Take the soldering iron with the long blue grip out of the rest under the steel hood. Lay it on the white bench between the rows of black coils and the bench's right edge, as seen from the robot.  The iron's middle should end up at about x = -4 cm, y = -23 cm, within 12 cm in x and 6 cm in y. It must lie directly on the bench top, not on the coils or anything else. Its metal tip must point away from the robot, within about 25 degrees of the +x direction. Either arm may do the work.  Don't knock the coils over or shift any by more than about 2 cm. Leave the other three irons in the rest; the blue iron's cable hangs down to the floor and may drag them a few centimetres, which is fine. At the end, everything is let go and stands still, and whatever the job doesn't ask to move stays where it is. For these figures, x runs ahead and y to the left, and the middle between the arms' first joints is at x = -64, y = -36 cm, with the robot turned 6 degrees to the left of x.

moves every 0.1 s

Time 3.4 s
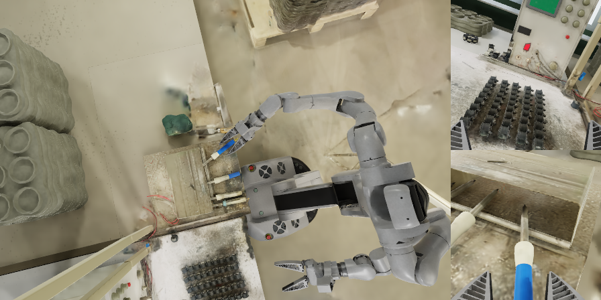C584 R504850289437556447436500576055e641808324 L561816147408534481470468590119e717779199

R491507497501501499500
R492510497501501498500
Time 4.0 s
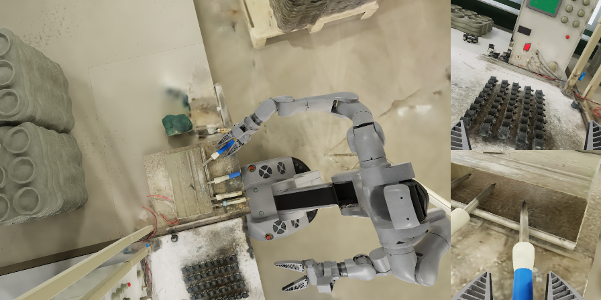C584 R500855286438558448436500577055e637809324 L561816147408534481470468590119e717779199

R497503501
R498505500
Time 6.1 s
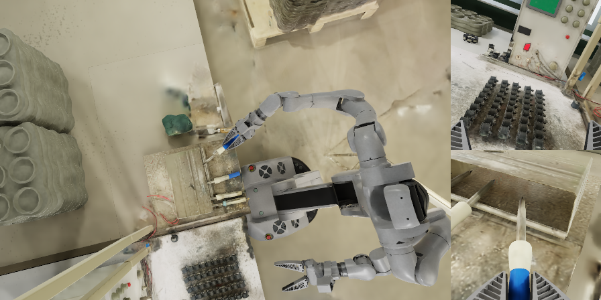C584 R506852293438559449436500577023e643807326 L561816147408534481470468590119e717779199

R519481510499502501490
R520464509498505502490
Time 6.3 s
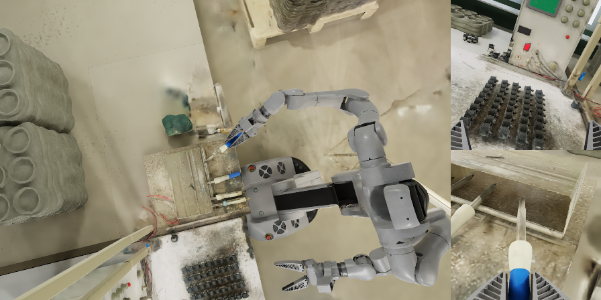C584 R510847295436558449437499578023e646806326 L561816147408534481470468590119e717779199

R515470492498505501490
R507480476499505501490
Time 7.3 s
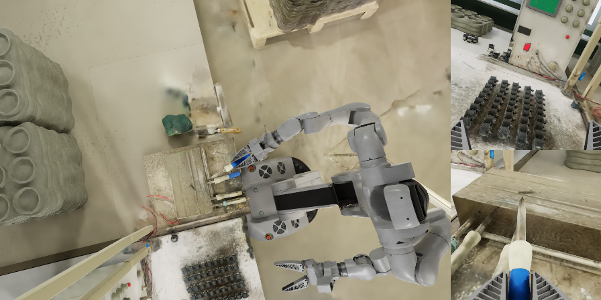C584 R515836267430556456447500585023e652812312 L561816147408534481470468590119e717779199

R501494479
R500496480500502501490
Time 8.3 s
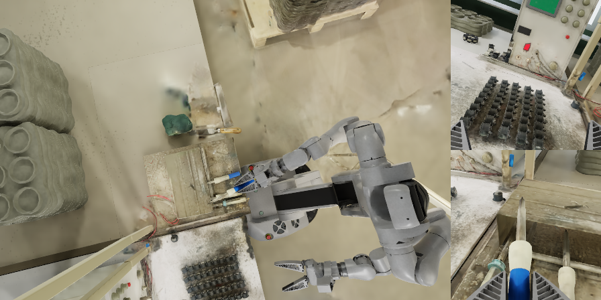C584 R518835240427555460452500588023e650816298 L561816147408534481470468590119e717779199

R500500471e493504490
R501501464499501501490
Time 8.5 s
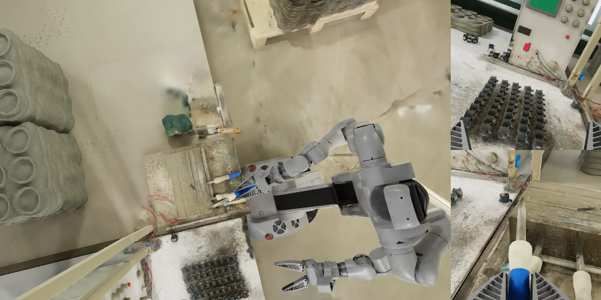C584 R519835234426555460452500588023e649817296 L561816147408534481470468590119e717779199

R498499480
R496499479
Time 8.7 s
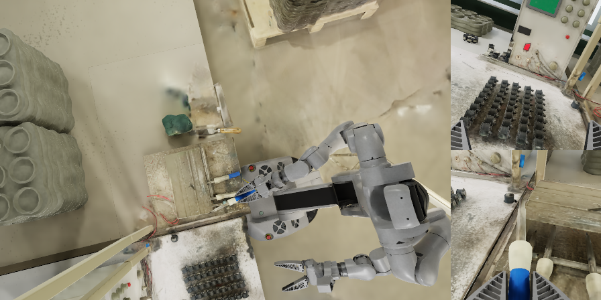C584 R519837228426555461453500588023e649817292 L561816147408534481470468590119e717779199

R496501471
R497501464
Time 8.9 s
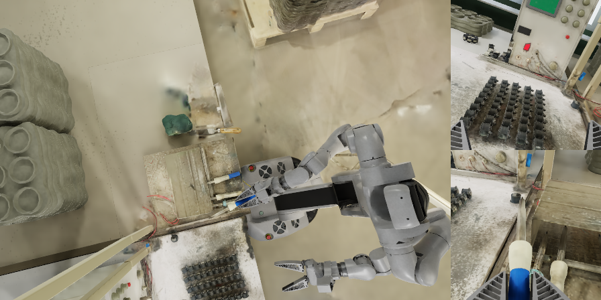C584 R519838223426555461453500588023e648818290 L561816147408534481470468590119e717779199

R496498479
R493500479e487504489
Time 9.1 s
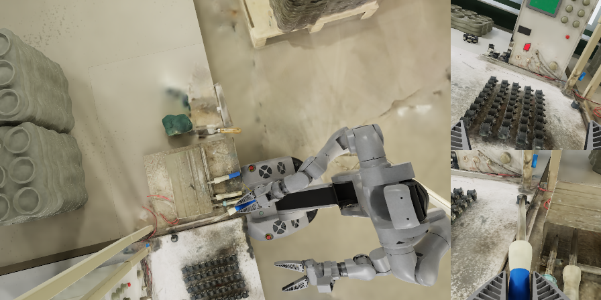C584 R519839217426555461454500589023e646818286 L561816147408534481470468590119e717779199

R491503472e484504484
R491504464500500500490
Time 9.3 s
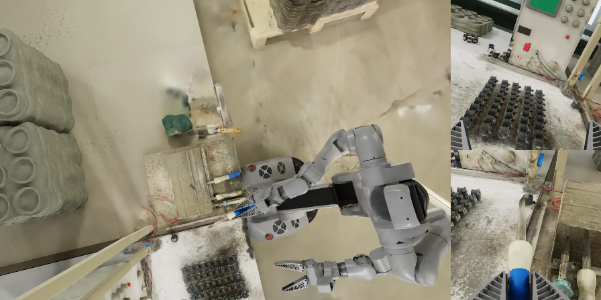C584 R518840211426555461453500588023e644819284 L561816147408534481470468590119e717779199

R492500479
R488501480
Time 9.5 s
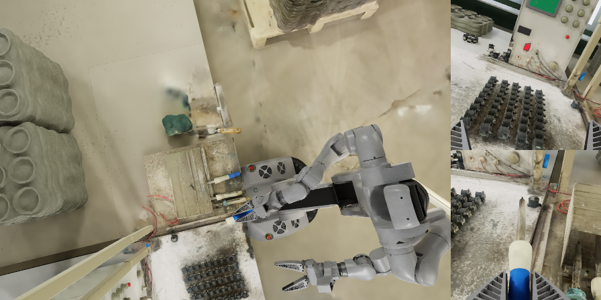C584 R516841206426555462454500589023e642819280 L561816147408534481470468590119e717779199

R484508475500502499490
R481507469
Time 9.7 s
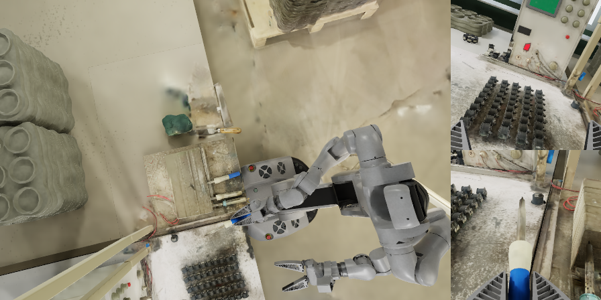C584 R514844201427557462454500589023e639819276 L561816147408534481470468590119e717779199

R486501480
R483503483500501500490
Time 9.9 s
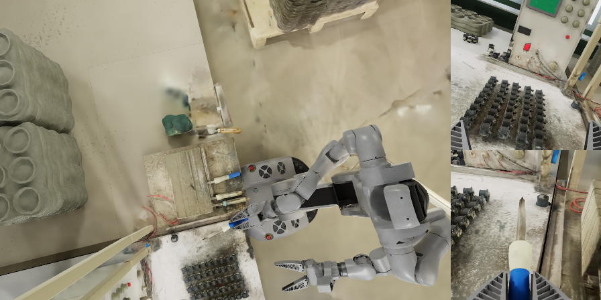C584 R512845198427557462455500589023e637819273 L561816147408534481470468590119e717779199

R478509480501502499490
R474509475501503499490
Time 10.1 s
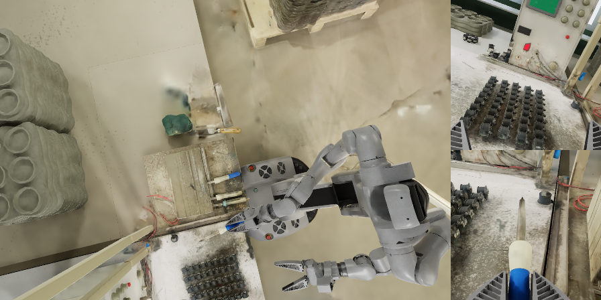C584 R507849193427559465456499590023e633819268 L561816147408534481470468590119e717779199

R482503483
R485505485500502499490e483497487
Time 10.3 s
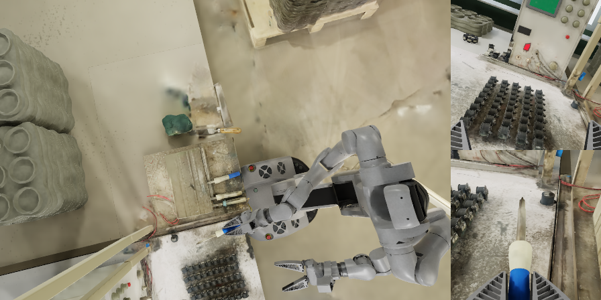C584 R504850190427560466457499590023e629818264 L561816147408534481470468590119e717779199

R485512486501503497490e482496486
R485512485501503497490
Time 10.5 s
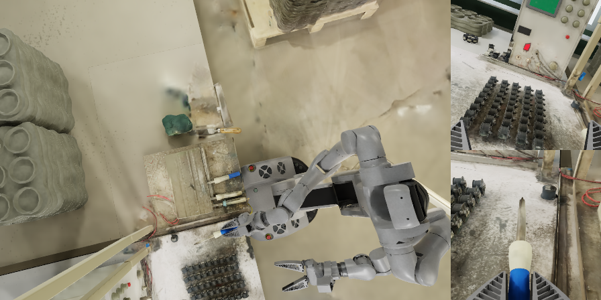C584 R502854188428562469459499591023e626817261 L561816147408534481470468590119e717779199

R487508487500503498490
R489506490
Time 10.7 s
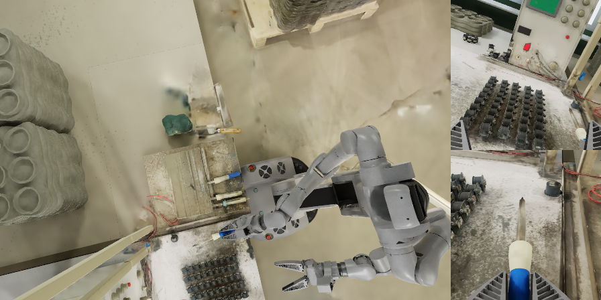C584 R500856185429563469460500592023e624816258 L561816147408534481470468590119e717779199

R491502496
R492502499500502499490
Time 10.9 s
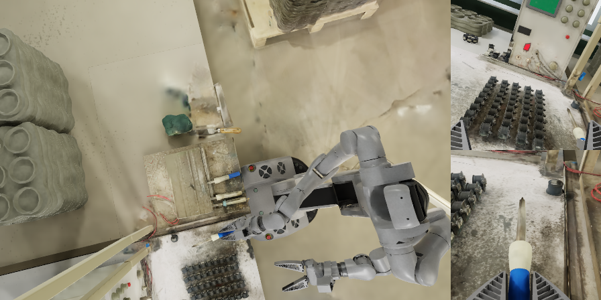C584 R499858184429564470461500592023e623816257 L561816147408534481470468590119e717779199

R493503498500503499490
R493503498e489499499
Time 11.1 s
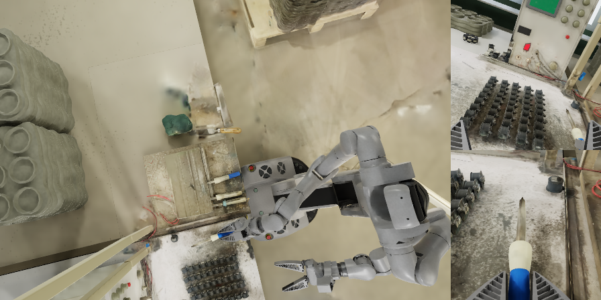C584 R499859183429564471462500592023e623815256 L561816147408534481470468590119e717779199

R494502499500502499490e488501503
R494501499
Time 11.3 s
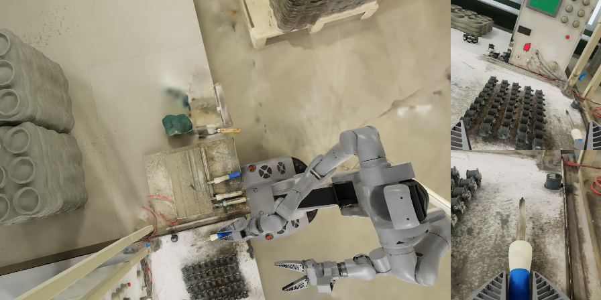C584 R498860183430565472463500593023e620815257 L561816147408534481470468590119e717779199

R495499498
R497500498500501500490
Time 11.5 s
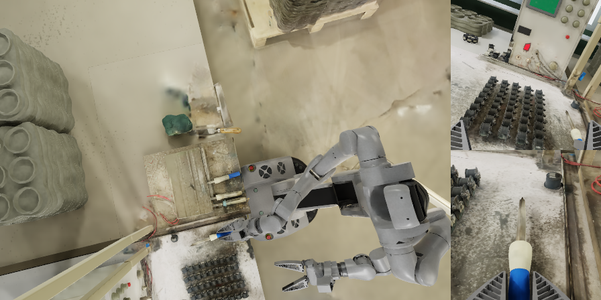C584 R498860183430566472463500593023e620815256 L561816147408534481470468590119e717779199

R497501497
R496500496500501500490
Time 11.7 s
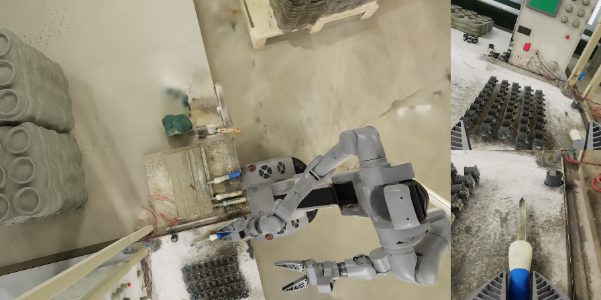C584 R497862183430566473464500593023e619815256 L561816147408534481470468590119e717779199

R497498497
R497496498e494501502
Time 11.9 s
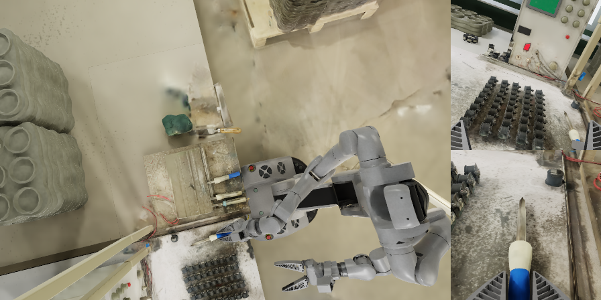C584 R497862182430566473464500593023e619815255 L561816147408534481470468590119e717779199

R497497500e495501503
R496497501
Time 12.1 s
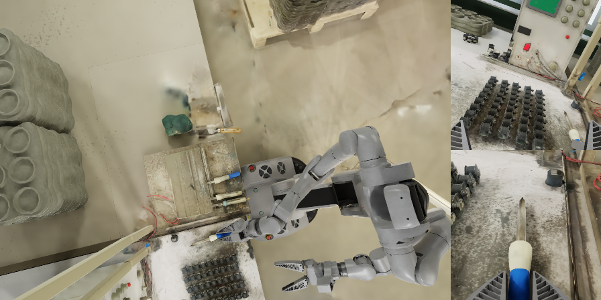C584 R497862182430566474464499593023e618815256 L561816147408534481470468590119e717779199

R497497500
R497497500
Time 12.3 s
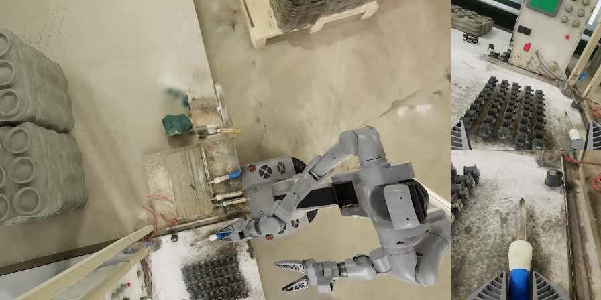C584 R497862183430566474464499593023e618815256 L561816147408534481470468590119e717779199

R498497499
hold
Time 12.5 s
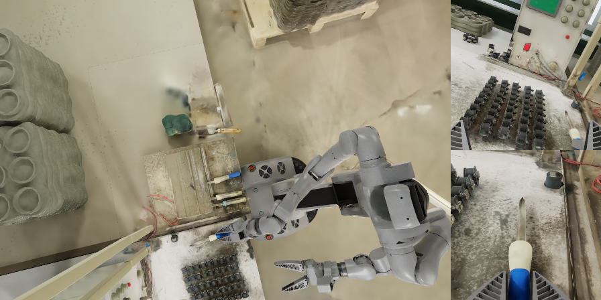C584 R497861183430566474464499593023e618815256 L561816147408534481470468590119e717779199

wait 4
R500501500
R500503500
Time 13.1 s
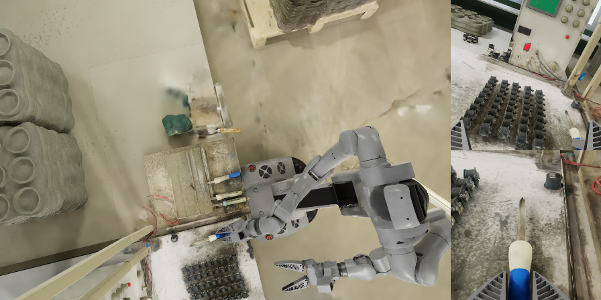C584 R496861182429566474465499593023e618815256 L561816147408534481470468590119e717779199

R501504500
R501504500
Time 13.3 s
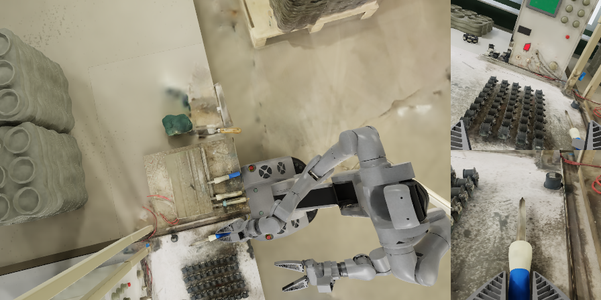C584 R496861182429566474465500594023e618815256 L561816147408534481470468590119e717779199

R501504500
R501505500
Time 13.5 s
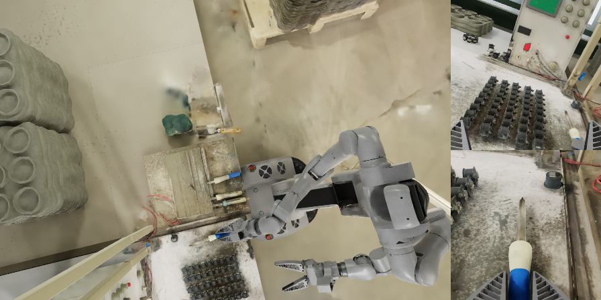C584 R496862182429566474465500594023e618815256 L561816147408534481470468590119e717779199

R502505500
R502505500
